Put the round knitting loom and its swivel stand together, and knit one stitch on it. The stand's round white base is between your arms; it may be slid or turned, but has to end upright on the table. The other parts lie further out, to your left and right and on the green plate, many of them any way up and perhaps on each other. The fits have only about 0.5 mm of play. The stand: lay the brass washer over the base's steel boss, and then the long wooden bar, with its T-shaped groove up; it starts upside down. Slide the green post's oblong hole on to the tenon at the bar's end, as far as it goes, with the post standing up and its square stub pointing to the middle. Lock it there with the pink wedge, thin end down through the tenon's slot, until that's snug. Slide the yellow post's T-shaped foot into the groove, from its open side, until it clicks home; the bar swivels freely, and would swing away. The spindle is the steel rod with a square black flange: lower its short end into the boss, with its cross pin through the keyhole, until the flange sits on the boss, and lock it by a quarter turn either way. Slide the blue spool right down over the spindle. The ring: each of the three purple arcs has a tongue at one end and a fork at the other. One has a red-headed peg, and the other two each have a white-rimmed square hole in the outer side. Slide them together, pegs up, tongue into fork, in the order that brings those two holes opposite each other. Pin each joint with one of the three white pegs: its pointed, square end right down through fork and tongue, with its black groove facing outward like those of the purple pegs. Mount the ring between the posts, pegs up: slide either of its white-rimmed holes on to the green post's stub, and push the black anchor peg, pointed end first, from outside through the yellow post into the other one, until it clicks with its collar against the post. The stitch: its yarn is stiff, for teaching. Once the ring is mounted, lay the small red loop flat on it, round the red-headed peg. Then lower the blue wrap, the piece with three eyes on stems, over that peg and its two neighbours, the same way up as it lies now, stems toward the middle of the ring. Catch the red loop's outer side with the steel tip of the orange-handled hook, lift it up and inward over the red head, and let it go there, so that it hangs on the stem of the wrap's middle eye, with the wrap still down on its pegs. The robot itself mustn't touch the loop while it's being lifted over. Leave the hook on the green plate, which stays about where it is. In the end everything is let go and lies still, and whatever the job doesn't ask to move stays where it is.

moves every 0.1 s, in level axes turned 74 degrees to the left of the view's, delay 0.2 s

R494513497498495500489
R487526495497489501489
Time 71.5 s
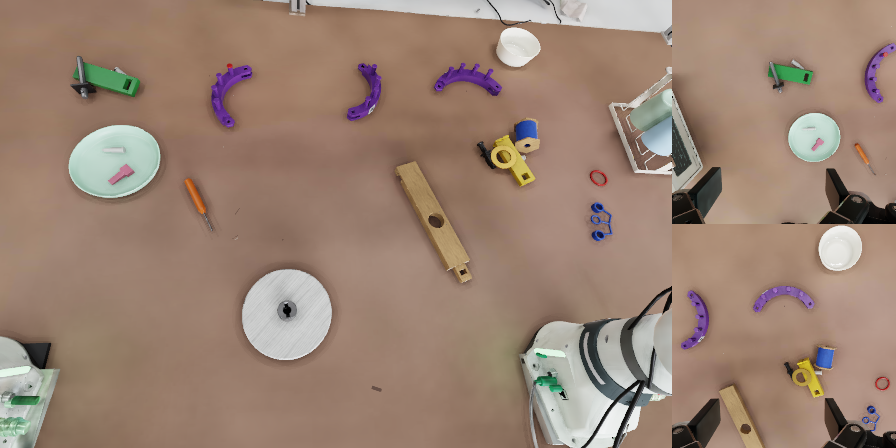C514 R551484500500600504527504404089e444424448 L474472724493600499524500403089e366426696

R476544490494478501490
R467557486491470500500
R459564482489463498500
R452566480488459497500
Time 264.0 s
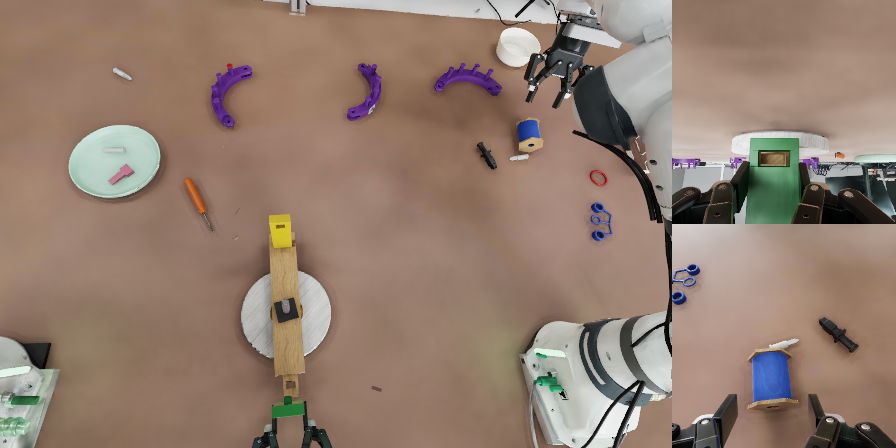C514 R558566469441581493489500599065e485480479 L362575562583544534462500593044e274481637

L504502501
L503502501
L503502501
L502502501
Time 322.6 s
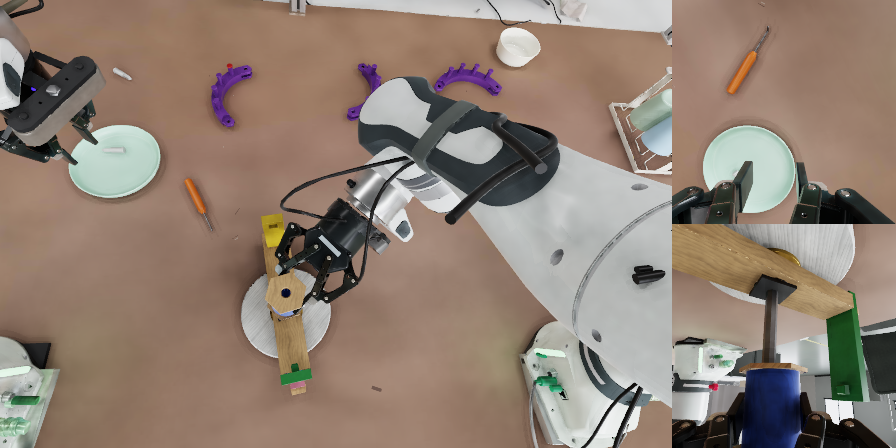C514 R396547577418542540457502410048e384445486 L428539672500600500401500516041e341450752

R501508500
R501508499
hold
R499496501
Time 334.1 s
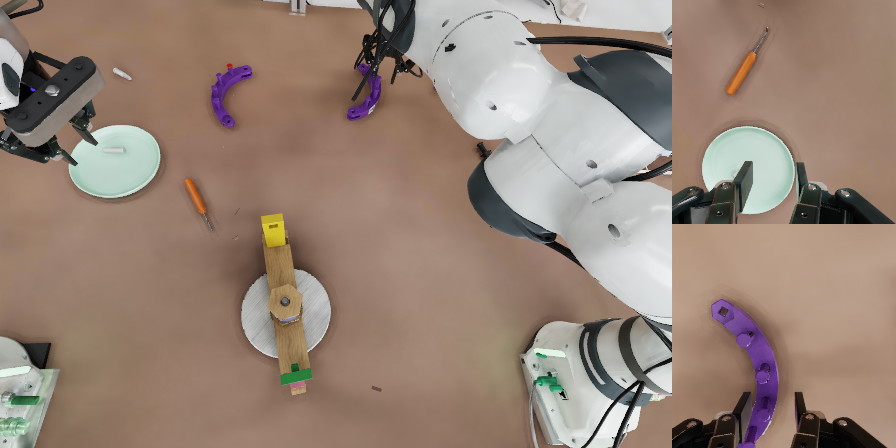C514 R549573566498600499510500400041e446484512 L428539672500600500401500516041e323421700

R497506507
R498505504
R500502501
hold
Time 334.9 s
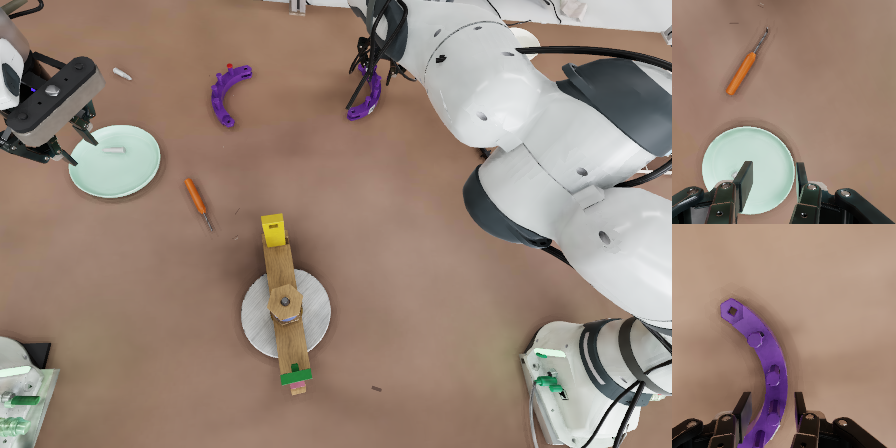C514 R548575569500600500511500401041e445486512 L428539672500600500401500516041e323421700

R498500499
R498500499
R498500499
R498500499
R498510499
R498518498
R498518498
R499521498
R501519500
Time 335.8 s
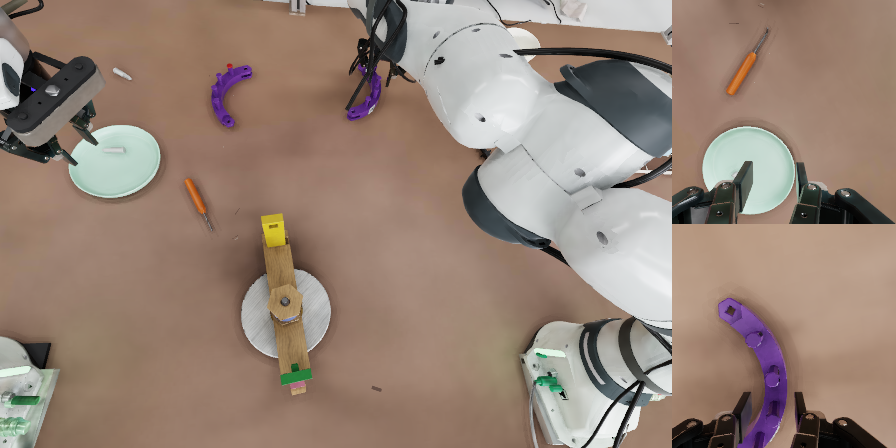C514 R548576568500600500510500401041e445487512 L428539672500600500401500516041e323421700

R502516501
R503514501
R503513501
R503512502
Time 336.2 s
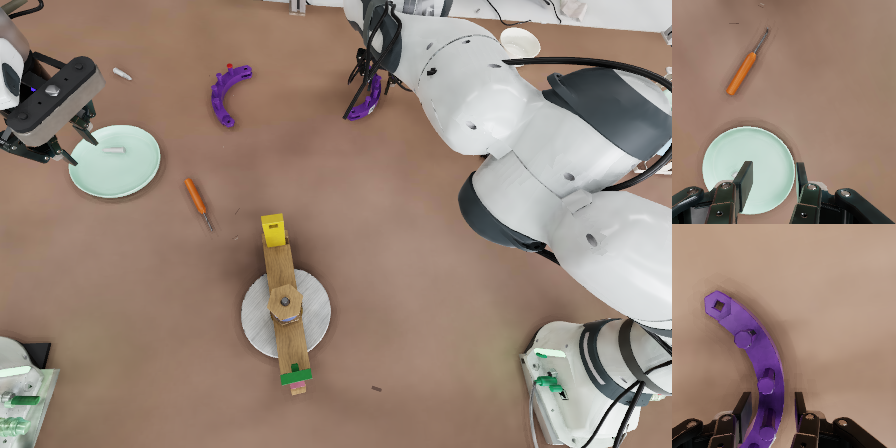C514 R547581568499600499510499400041e445489513 L428539672500600500401500516041e323421700

R503510502
R503510502
R504510502
R504508502
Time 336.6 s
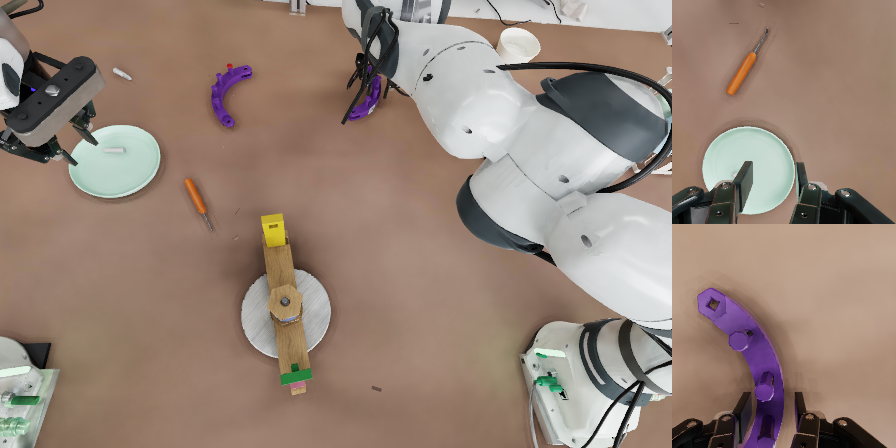C514 R547584568499600499510499400041e445490513 L428539672500600500401500516041e323421700

R504506502
R504504502
R504502502
R503502502
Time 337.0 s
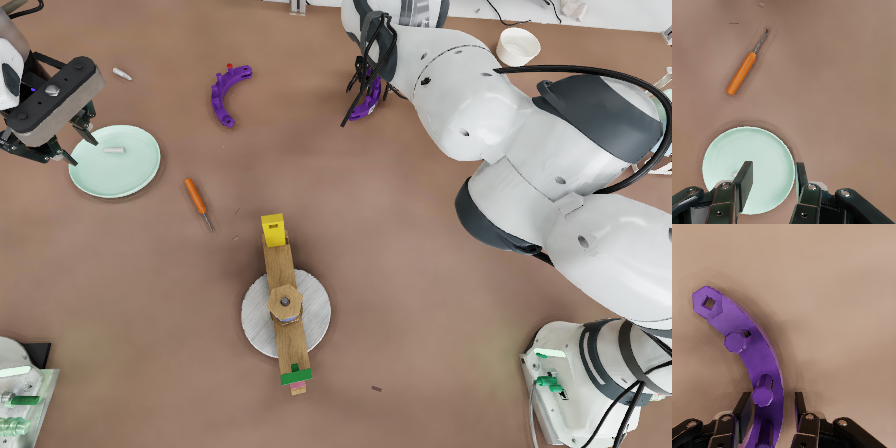C514 R547586568500600499510499400041e445491513 L428539672500600500401500516041e323421700

R502501502
R501499502
R500498502
R500498502
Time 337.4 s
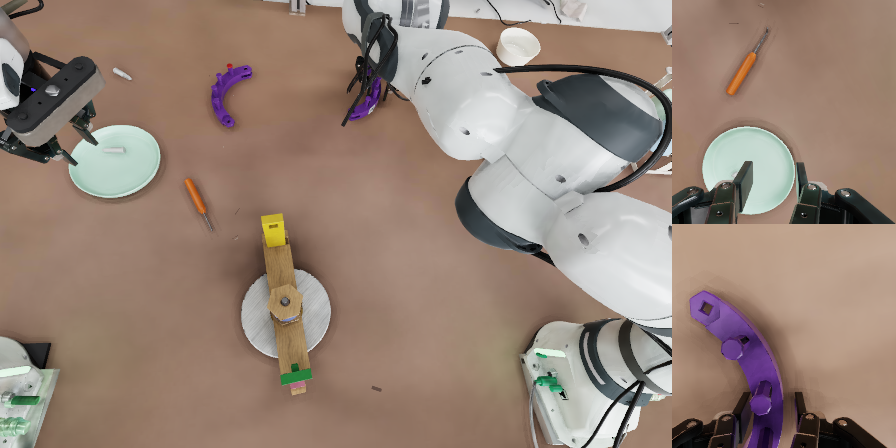C514 R548587567500600500509500400041e445492513 L428539672500600500401500516041e323421700

R500498502
R500498502
R500498502
R499498501
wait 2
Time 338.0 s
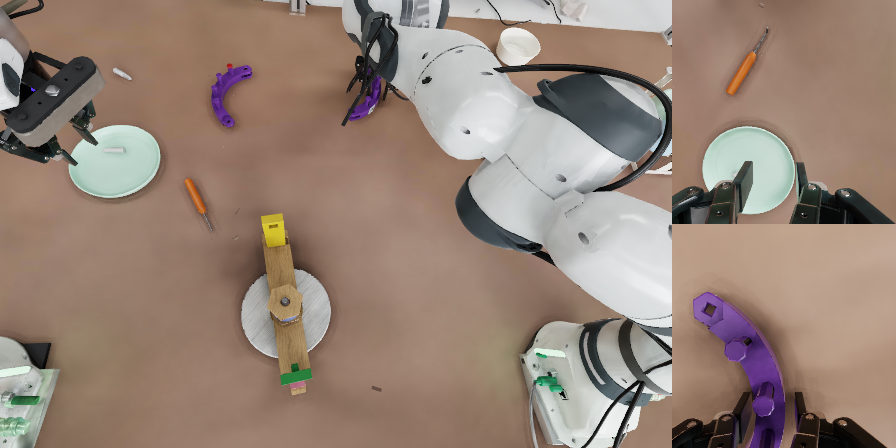C514 R548587568500600500510500400041e446492513 L428539672500600500401500516041e323421700

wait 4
R499500499499501501460
R499500499499501501460
R499500499499501501460
R499500499499501500475
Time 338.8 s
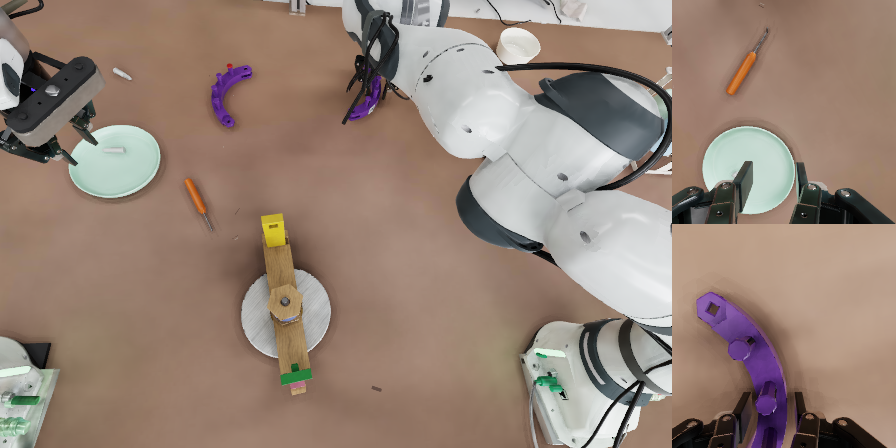C514 R548587568500600500510500401033e446491513 L428539672500600500401500516041e323421700

R499500499500501500476
R499500499500501500476
hold
hold
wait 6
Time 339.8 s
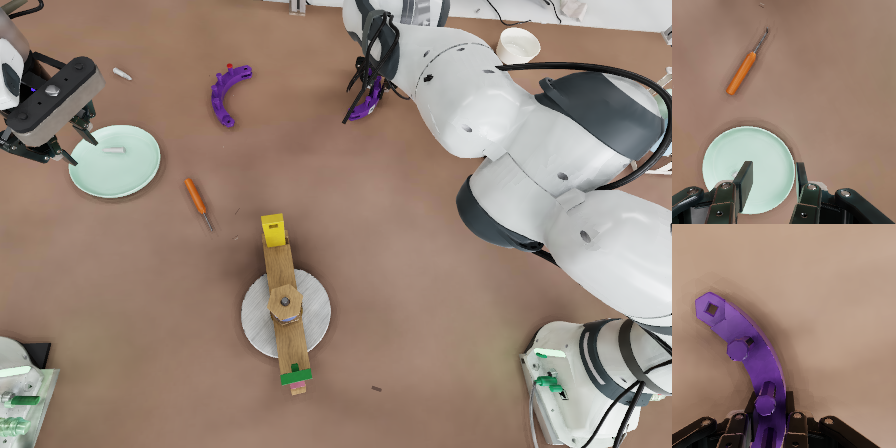C514 R548587568500600500510500400025e446491513 L428539672500600500401500516041e323421700

R499486499 L516501497
R499472499 L532503495
R480462503499505500490 L555506491
R462457505499511500490 L574510489e582496470
R439461508498517499490 L591515485501500504500e600500456
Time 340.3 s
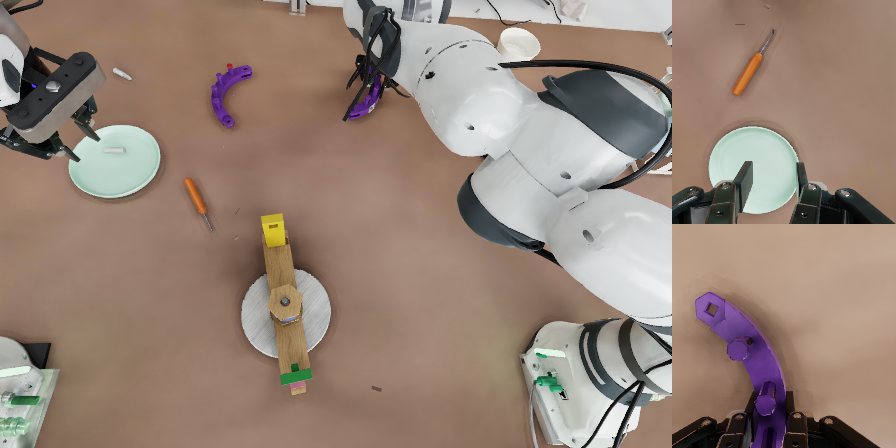C514 R548585569499600501509501400025e446490513 L430539672501600499401502516041e324421700

R423468508497522498490 L600520483502500505500
R414478506497525498490e417461502 L606522482502499504500
R413484503497527498490e418464496 L608523481503499504500
R417490502498528497490 L606523480502497504500
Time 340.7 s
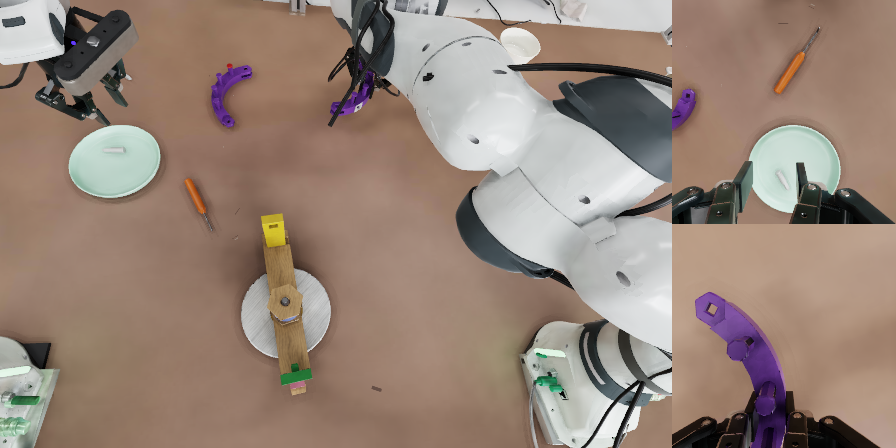C514 R531573575497600502490502400025e431481515 L452538669503600498401503515041e344420693

R421492502499528497490 L604522480501497504500e594550429
R425496503499528496490 L602522480500494504500e590560434
R428499505499528495490 L603521481501493504500
R430504509500528495490e442487480 L603523478501488503500
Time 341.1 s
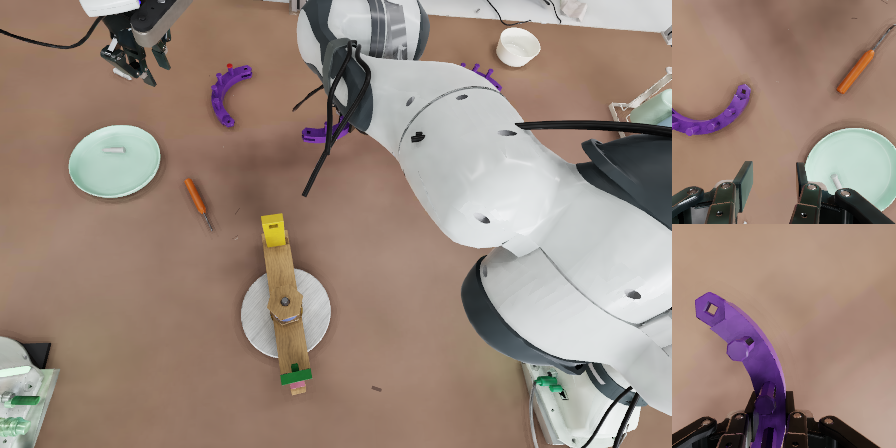C514 R505572578496600500465499406025e411474514 L477541665503600500401503511041e366426678

R432508512501527495490e447490479 L602526476500484504500
R440513512502523496490 L592533479499474504500
R448516512503519496490 L582538481499465503500e575606490
R472519510504512497490 L560541482498460503500e558591495
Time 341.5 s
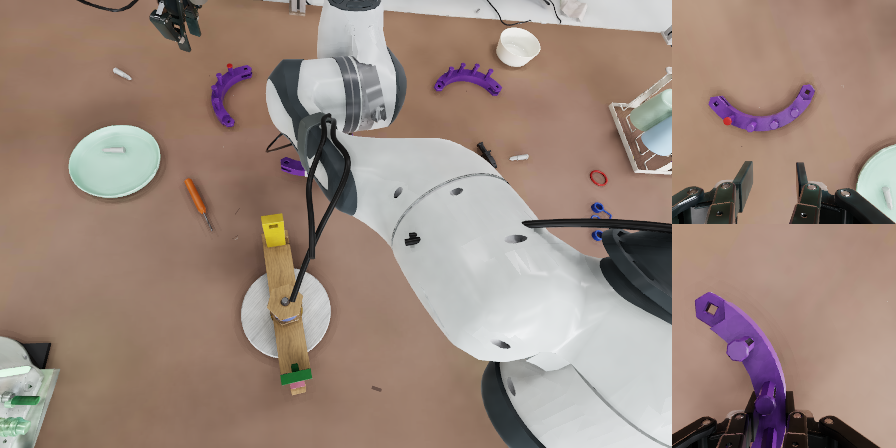C514 R477576580497600497437496422025e391472509 L507544662503600502400503496041e389445664

R492521508504507497490 L541540484498458503500
R508515507504503497490 L520537485498458502500
R516509507504502496490 L507532487497457502500
R517504509504501496490 L496528490497456502500
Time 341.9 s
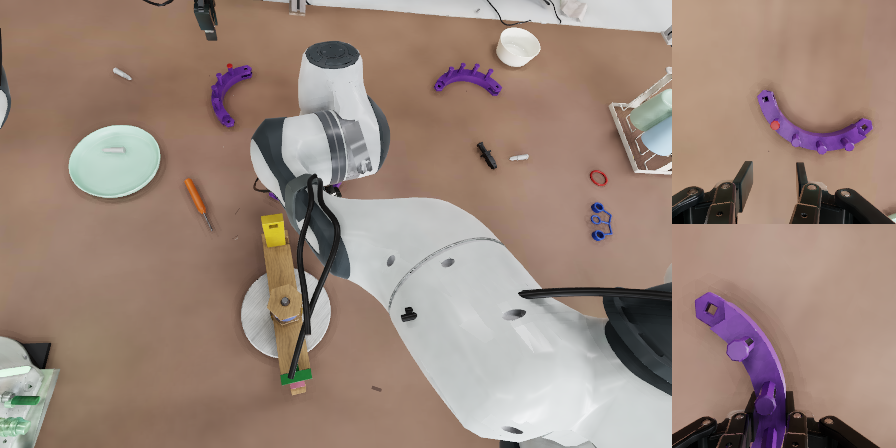C514 R462584581497600497428496431025e383473505 L524552661502600503411503455041e403465662

R516503510503500496490 L489525492497456501500
R514501511503499496490 L484526493497455501500
R513501511503499495490 L479529493497455501500
R513501511503499495490 L476530494496455500500
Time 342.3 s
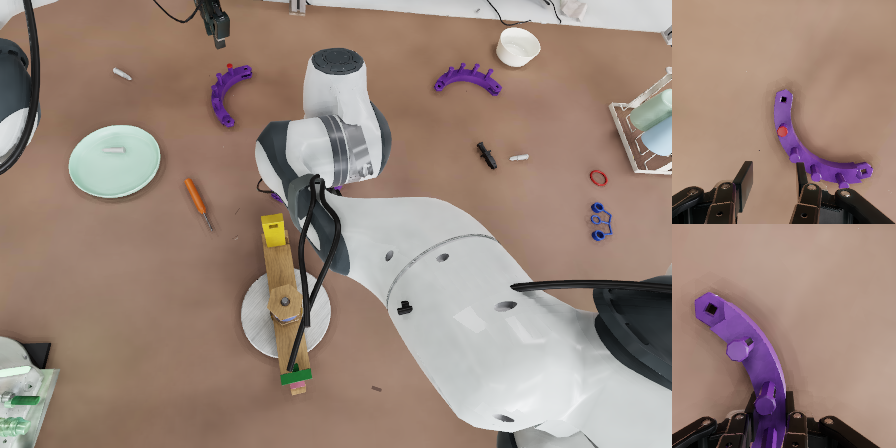C514 R463586580496600497427496432025e384473506 L524558661501600503435503424041e405469660

R513500511503499495490e502505503 L474529495496455500500
R513500510503499496490e502505503 L473526495496457500500
R513500510503499496490 L472522495496460500500
R511500508502499497490 L478525493495472501500
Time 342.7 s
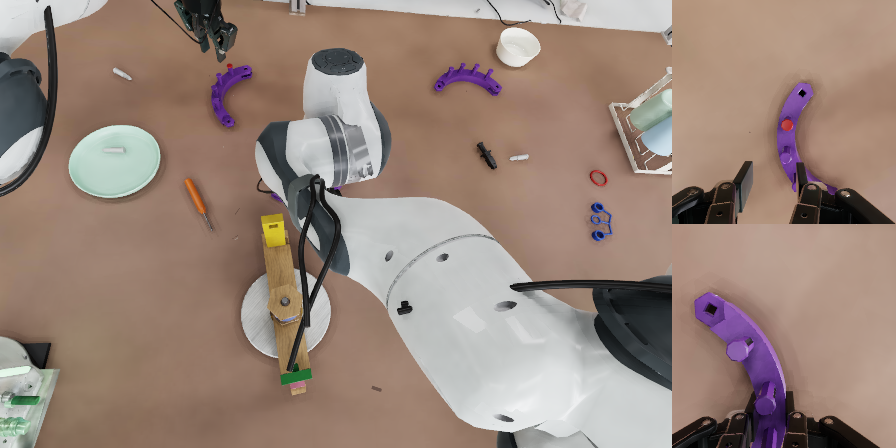C514 R464586581497600498427496432025e384473506 L519565662501600504482505402041e402468655

R508499507 L484531492495483501500
R505499506 L490526491495491501500
R503499505 L494520491496495501500
R502499503 L497515490496497500500
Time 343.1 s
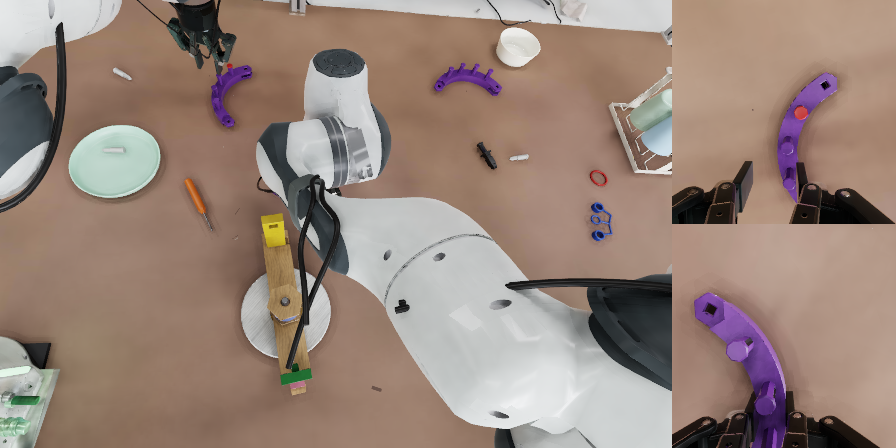C514 R466587582499600500426499432025e384474506 L514570663500600504508504400041e400467651

R501499502 L498513488496498500500e502503500
L498513488496498500500
L497513488496498501500
L497510490496498501500
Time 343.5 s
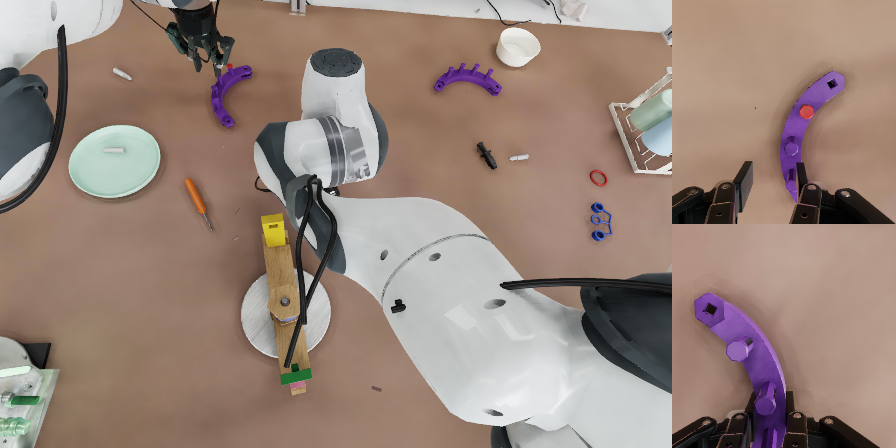C514 R467587583500600500427500432025e385475507 L513572664500600504510504401041e399467651

L499507495
L501504499
L502502501
R499500498 L503501501
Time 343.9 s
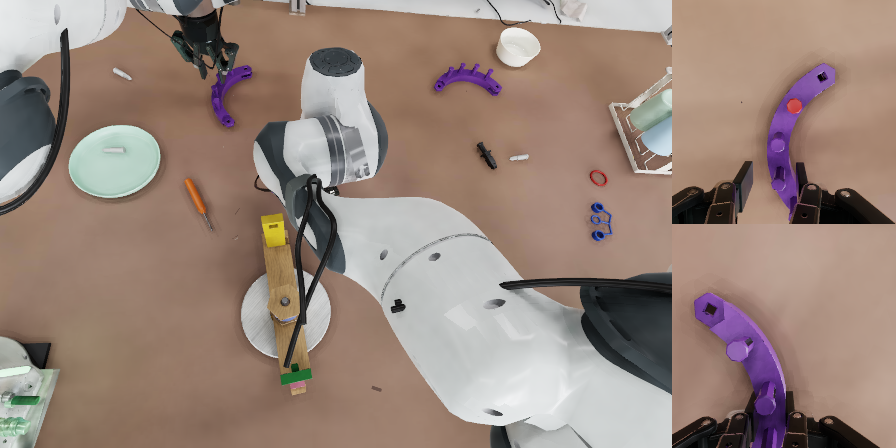C514 R467586583500600500427500431025e385475507 L512574661499600501512501401041e399467651

R499500498 L502501500
R499500498 L502500499
R499500498 L502500498
R499500498 L502500499
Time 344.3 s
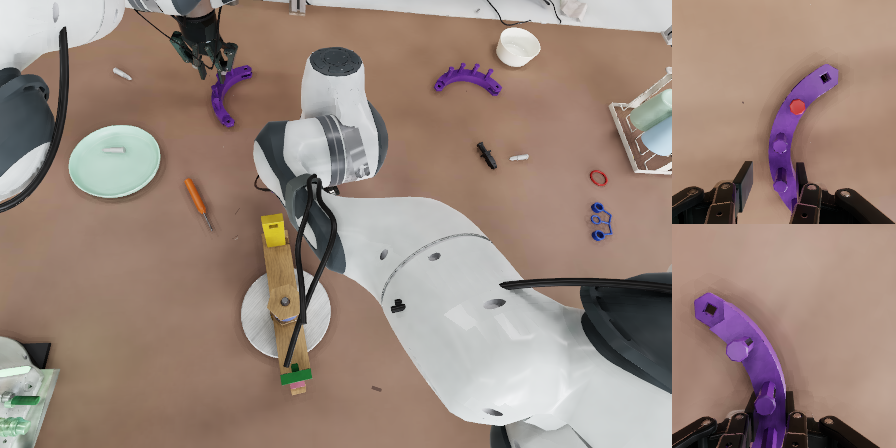C514 R467586583500600500427500431025e385475507 L512574661499600500513500401041e400467651

R499500498 L502500499
L502500500
hold
hold
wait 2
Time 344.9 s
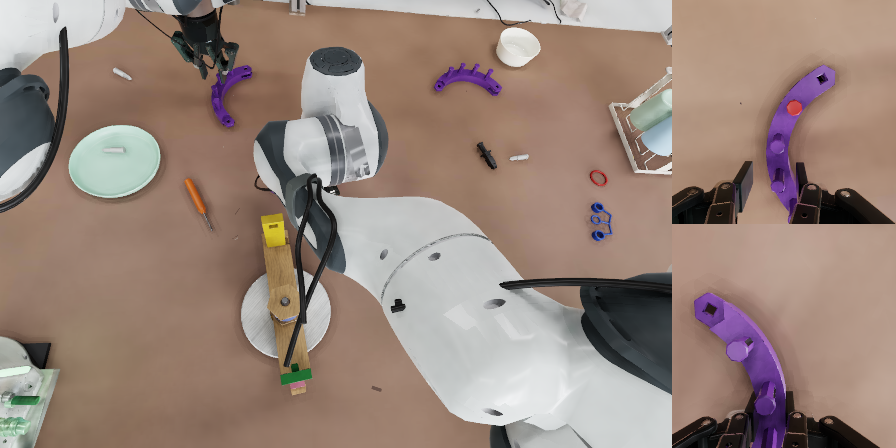C514 R467586583500600500427500431025e385475507 L513574661500600500512500401041e400467651

hold
hold
hold
Le502492512
Le504484525
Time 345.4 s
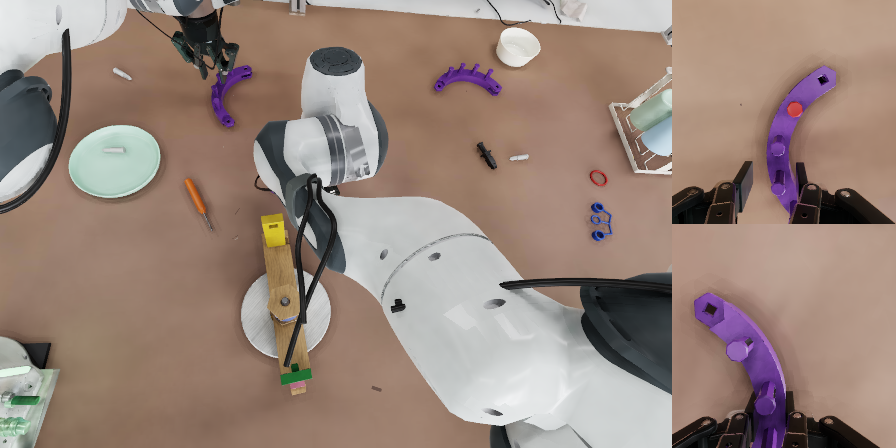C514 R467586583500600500427500431025e385475507 L513575661499600500512500401041e400468652

L499498500e506478538
L498493499e505473546
L497487498e503472549
L497487497e500477537
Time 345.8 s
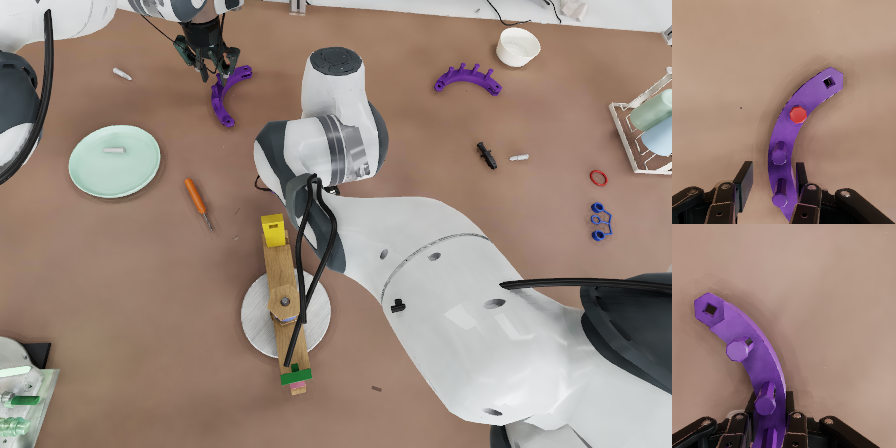C514 R467586583500600500427500431025e385475507 L513578661499600502513502401041e402466657

L495493496
L494501495
L494507495
L497507497
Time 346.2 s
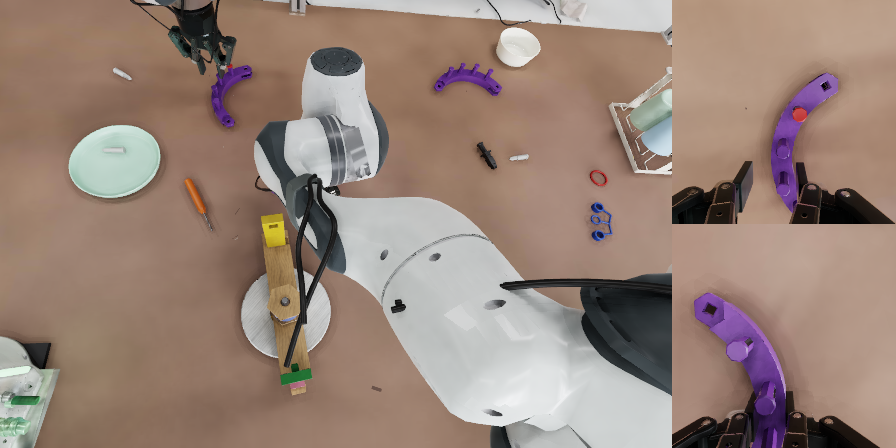C514 R467586583500600500427500431025e384475507 L514573662499600499513499401041e403461669

L500504500
L502500503
L504498504
L503498504
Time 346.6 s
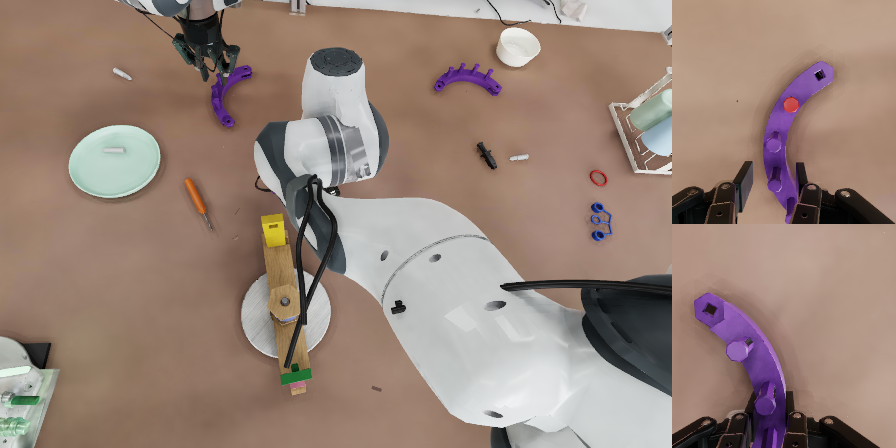C514 R467586583500600500427500431025e384475507 L512575660499600500512500401041e403460668

L503498503
L503498502
L502498500
L502499499
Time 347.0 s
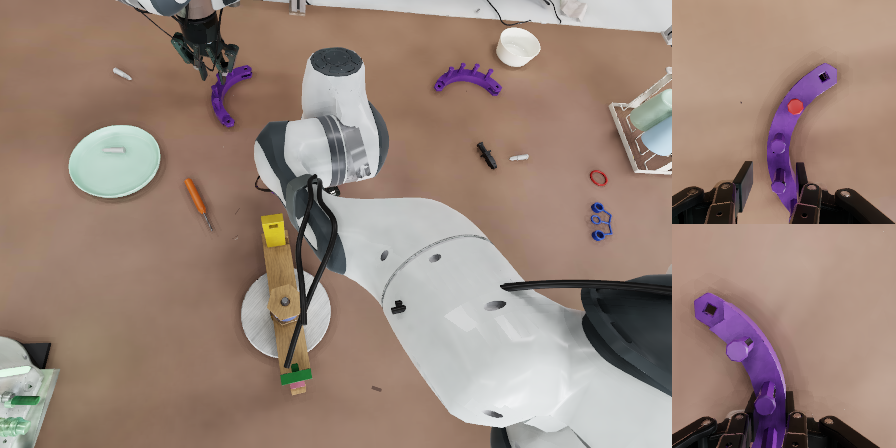C514 R467586583500600500427500431025e384475507 L512575661499600501512501401041e403460669

L501499498
hold
hold
hold
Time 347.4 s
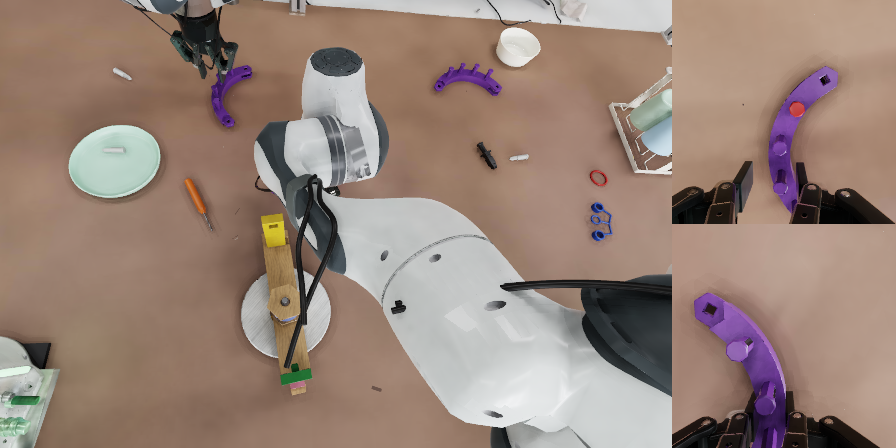C514 R467586583500600500427500431025e384475507 L513574661500600501513501401041e403460669

hold
hold
hold
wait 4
R500500501500500500518 L492497506500493500500
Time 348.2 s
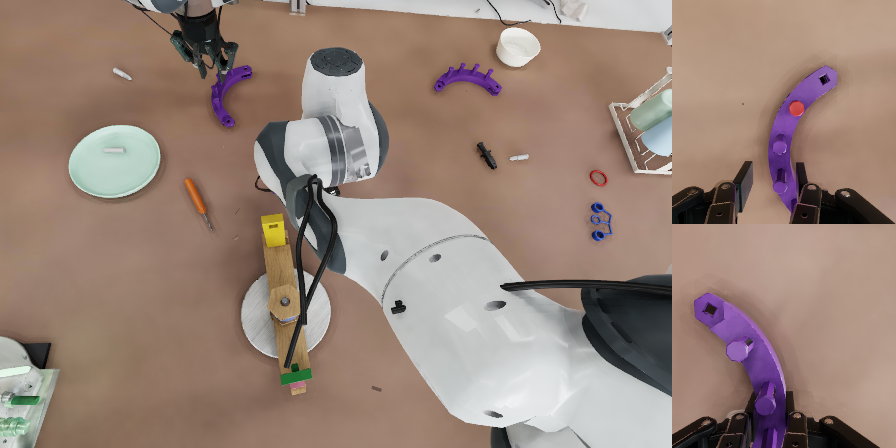C514 R467586583500600500427500431025e384475507 L513574661499600500512501401041e403460669

R500500501500500500518 L483493513500486500500
R500484501500500500518 L474488521500474500500
R500469501500500500512 L466482527500467500500e472467486
R512458492500501500500 L465478528500460499500e468465481
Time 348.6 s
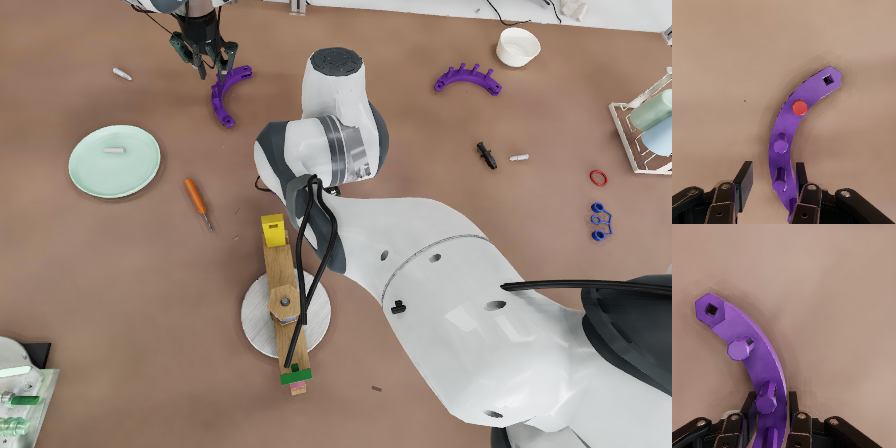C514 R467586583500600500427500431031e384475507 L512574661499600500517501401041e403460669

R523454481499502501500 L465476524500456498500
R542460465498504502500 L468478517499454498500
R556467455498506503500 L471481514498453497500
R565476449498507504500e543467502 L476484514497452497500e476479488
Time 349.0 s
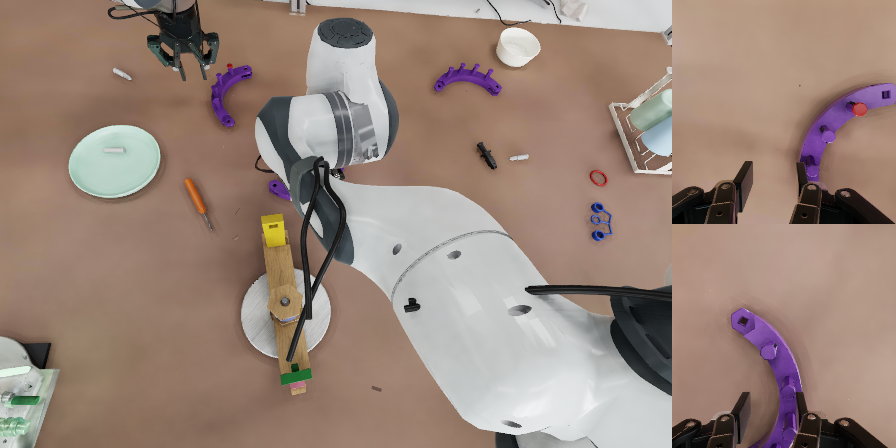C514 R473575583503600502426504433043e385472506 L505569669498600503555504417041e397453665

R569481449498507505500e550470504 L479486514497452497500e479483489
R569484451498507505500 L483487512498452497500
R569485454499507504500 L484488509498452498500
R568486455499506504500 L487488506497452498500
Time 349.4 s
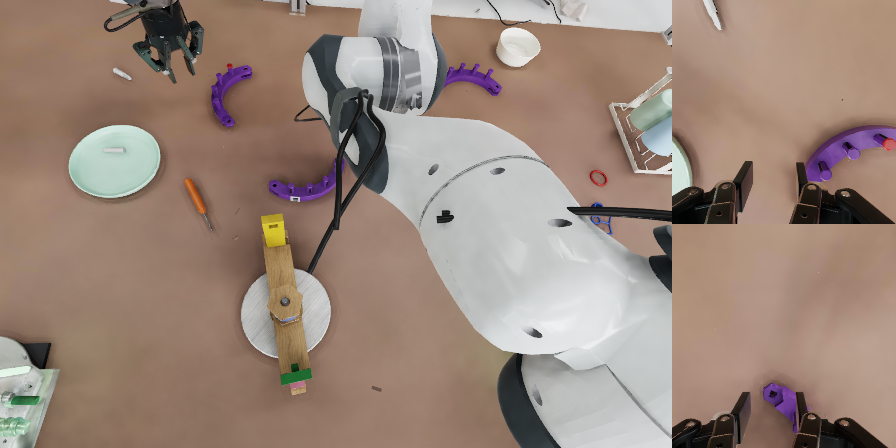C514 R495568569504600501421504439043e393467507 L500565672498600503587503451041e392449662

R568488457498506503500 L488488505497452498500
R569490459498506503500 L490489505497452498500
R571491461498507503500e565492499 L492491504497452498500
R573493461498507503500e569494497 L495493503497452497500
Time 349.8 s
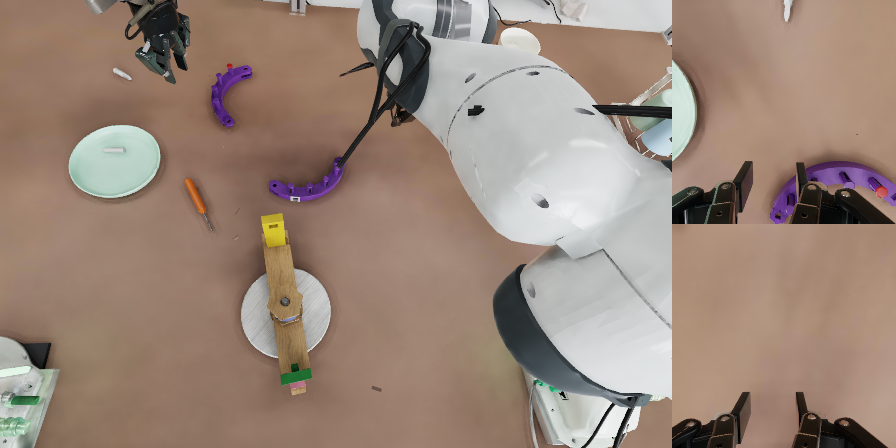C514 R517564553503600502416503446043e408465509 L498563673498600503600502496041e390448659

R574496462498506503500 L498495503498452497500
R574497463499506504500 L501497502499452498500
R575498464499506503500 L504500501499452498500
R576501463498506503500 L509503500499452498500
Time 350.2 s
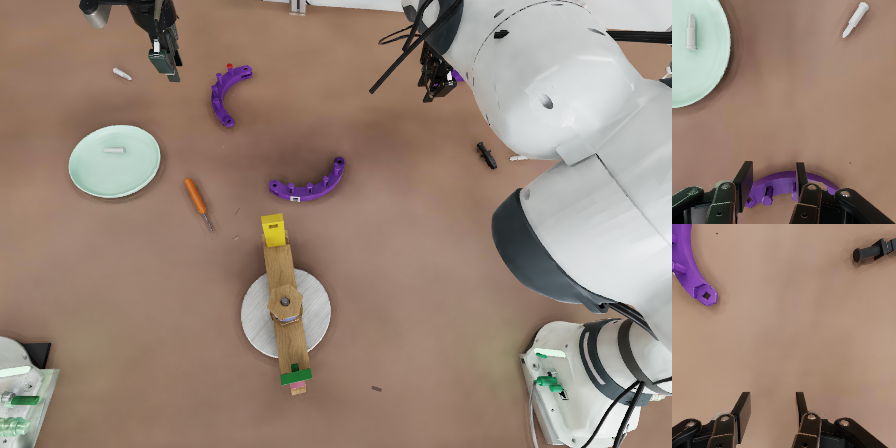C514 R540563539503600501411503454043e426466510 L497560672498600502591501542041e388447657

R577505461497506502500 L514505499500452498500
R578511460496506502500e578525477 L519507497501452498500
R579517459495505502500e580531471 L524508495501452498500
R573521463495505502500 L530512491501453498500
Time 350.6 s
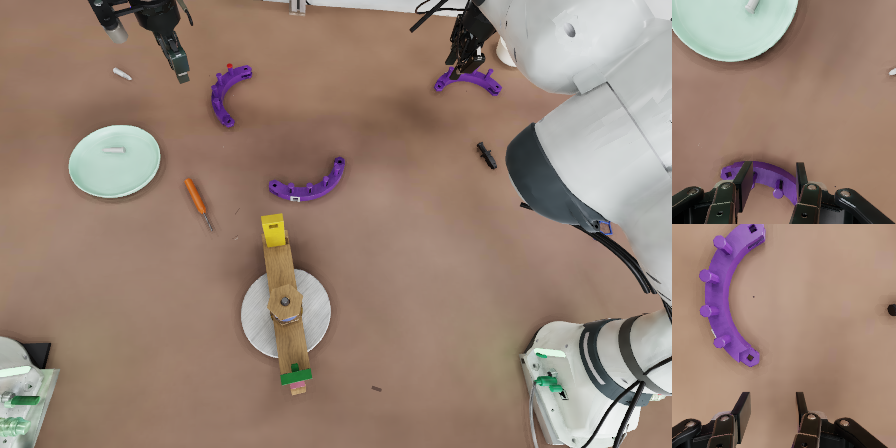C514 R563562527501600504408503462043e446468506 L497560670498600500561501579041e388449654

R568521467496505502500 L534515489502453498500
R546526479495504502500 L539520486502457498500
R527531491495503502500 L544524484502460497500
R511525501495502501500 L537530492502473497500
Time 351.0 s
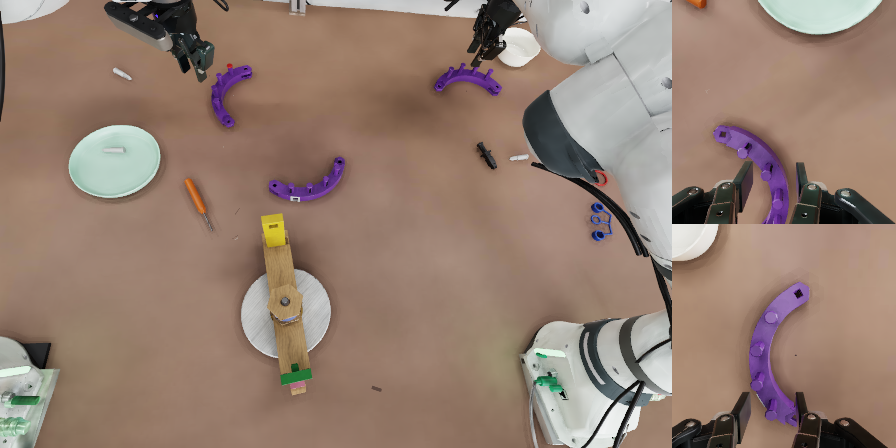C514 R584567514501600504406502466043e465475499 L503564664497600500517501598041e392458649

R504516505496502501500 L531532499505484496500e511601456
R503506505497502500500 L528524498508494495500e505577468
R504500503 L521515498508499495500
R504498501 L516500502504499495500
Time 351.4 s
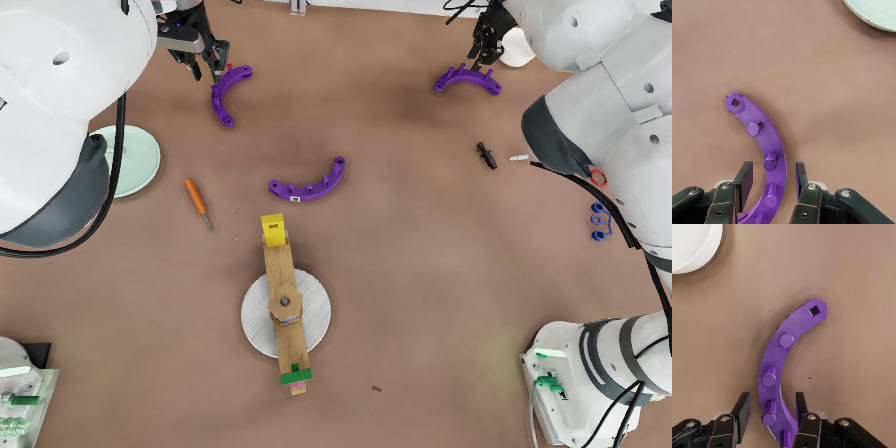C514 R587575512499600501406500466043e471482496 L508573661495600495489504599041e397477640

R504499500 L515485507501497495500
R504499499 L514477509499497494500
R504500498 L513478508499497494500e499497499
R503501497 L511485507500498495500e498497499
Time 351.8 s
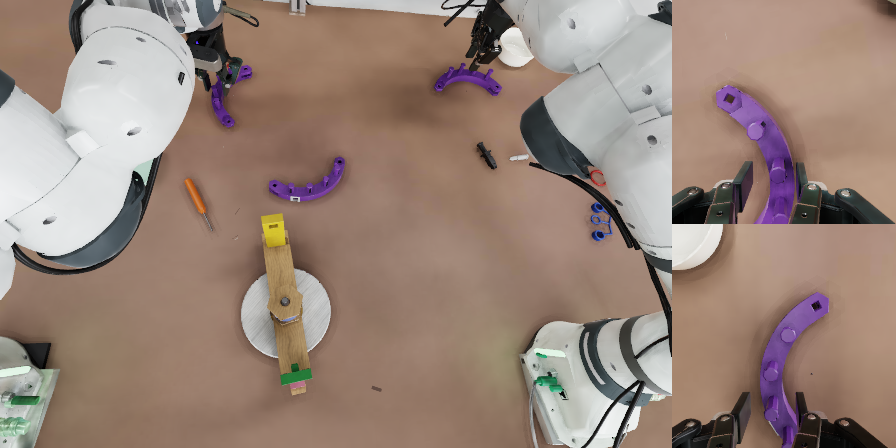C514 R588574514500600501405500467043e471482496 L510579659495600501490498600041e397488637

R501502498 L505494503500499497500
R500502499 L502499500
hold
hold
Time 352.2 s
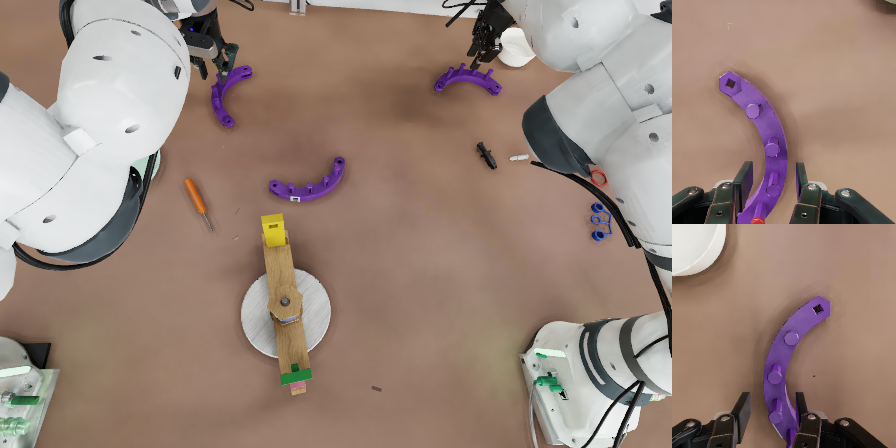C514 R589574513500600500405500468043e472482495 L512574661498600500489499599041e397488637

L500501502
L500501502
hold
hold
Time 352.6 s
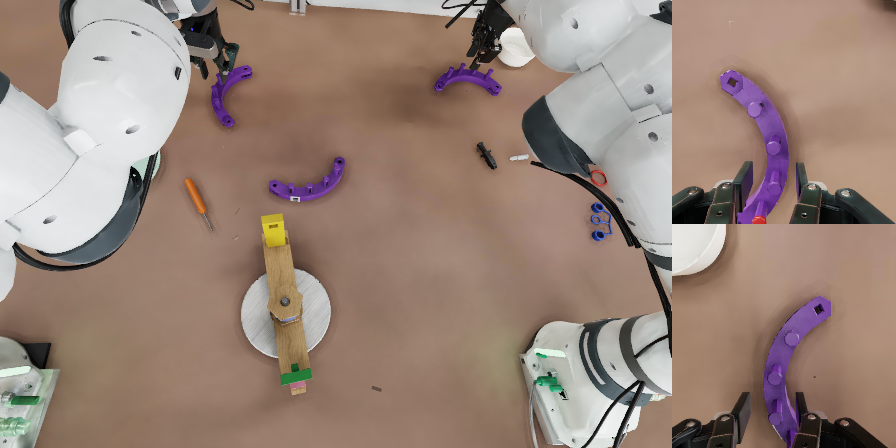C514 R589575513500600500405500468043e472482495 L513574661499600500488500599041e397488637

hold
hold
hold
L500509500
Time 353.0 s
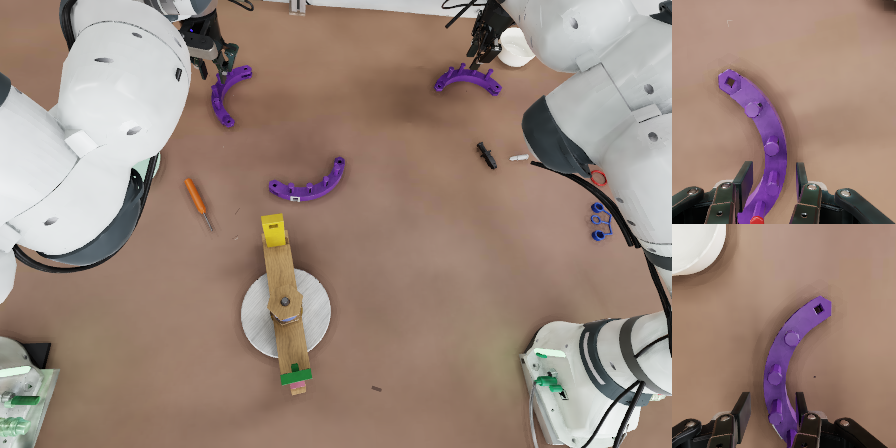C514 R589575513500600500405500468043e472482495 L513575661500600501488499599041e397488636

L500517500500499500500
L501519500e501519497
L501522502
L500520503
L501516503
L502512502
